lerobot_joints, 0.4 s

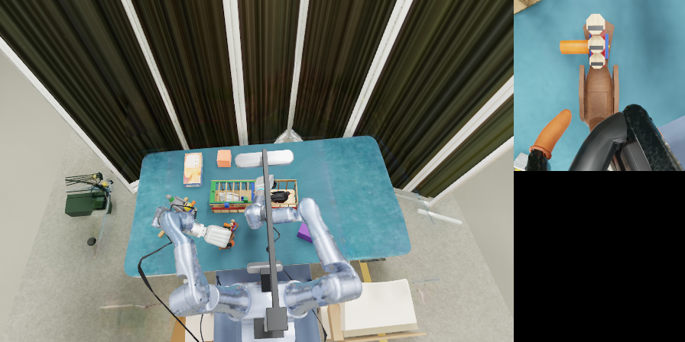R joints 98 -100 41 -72 32 88 -93, 480 -30 159, 1 26 -97, 100 -5 0, 52, tips -41 87 123, -59 130 142, -43 77 79, -57 76 66, -73 78 57. L joints -75 -90 67 -56 102 108 27, 285 174 99, 8 -6 -100, -47 -88 1, 62, tips 17 84 131, 34 141 143, 30 84 80, 44 81 69, 59 84 56. Camera -103 22 1354, 51 -1 -86, -6 -100 -2
{"right_j1.pos": 98.2, "right_j2.pos": -100.0, "right_j3.pos": 41.2, "right_j4.pos": -71.7, "right_j5.pos": 31.9, "right_j6.pos": 88.2, "right_j7.pos": -92.7, "right_grip.pos": 52, "right_thumb_x.pos": -41.0, "right_thumb_y.pos": 86.7, "right_thumb_z.pos": 122.9, "right_index_x.pos": -59.1, "right_index_y.pos": 129.5, "right_index_z.pos": 142.1, "right_middle_x.pos": -42.7, "right_middle_y.pos": 77.1, "right_middle_z.pos": 78.8, "right_ring_x.pos": -56.9, "right_ring_y.pos": 76.3, "right_ring_z.pos": 66.1, "right_little_x.pos": -72.7, "right_little_y.pos": 78.2, "right_little_z.pos": 56.7, "left_j1.pos": -75.5, "left_j2.pos": -89.7, "left_j3.pos": 67.3, "left_j4.pos": -55.6, "left_j5.pos": 102.0, "left_j6.pos": 107.9, "left_j7.pos": 26.9, "left_grip.pos": 62, "left_thumb_x.pos": 16.8, "left_thumb_y.pos": 83.8, "left_thumb_z.pos": 130.5, "left_index_x.pos": 33.6, "left_index_y.pos": 141.4, "left_index_z.pos": 143.0, "left_middle_x.pos": 30.0, "left_middle_y.pos": 83.6, "left_middle_z.pos": 79.8, "left_ring_x.pos": 44.3, "left_ring_y.pos": 81.3, "left_ring_z.pos": 69.1, "left_little_x.pos": 58.6, "left_little_y.pos": 84.1, "left_little_z.pos": 56.2}

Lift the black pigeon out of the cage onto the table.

{"right_j1.pos": 97.1, "right_j2.pos": -100.7, "right_j3.pos": 36.0, "right_j4.pos": -66.7, "right_j5.pos": 32.2, "right_j6.pos": 87.5, "right_j7.pos": -99.9, "right_grip.pos": 64, "right_thumb_x.pos": -41.8, "right_thumb_y.pos": 84.9, "right_thumb_z.pos": 124.5, "right_index_x.pos": -59.0, "right_index_y.pos": 132.1, "right_index_z.pos": 142.3, "right_middle_x.pos": -42.7, "right_middle_y.pos": 77.1, "right_middle_z.pos": 78.8, "right_ring_x.pos": -56.9, "right_ring_y.pos": 76.3, "right_ring_z.pos": 66.1, "right_little_x.pos": -72.6, "right_little_y.pos": 78.2, "right_little_z.pos": 56.6, "left_j1.pos": -75.7, "left_j2.pos": -89.1, "left_j3.pos": 67.3, "left_j4.pos": -56.3, "left_j5.pos": 102.4, "left_j6.pos": 108.0, "left_j7.pos": 27.2, "left_grip.pos": 67, "left_thumb_x.pos": 16.8, "left_thumb_y.pos": 83.9, "left_thumb_z.pos": 130.4, "left_index_x.pos": 33.7, "left_index_y.pos": 141.0, "left_index_z.pos": 143.0, "left_middle_x.pos": 30.0, "left_middle_y.pos": 83.6, "left_middle_z.pos": 79.8, "left_ring_x.pos": 44.3, "left_ring_y.pos": 81.3, "left_ring_z.pos": 69.1, "left_little_x.pos": 58.5, "left_little_y.pos": 84.1, "left_little_z.pos": 56.2}
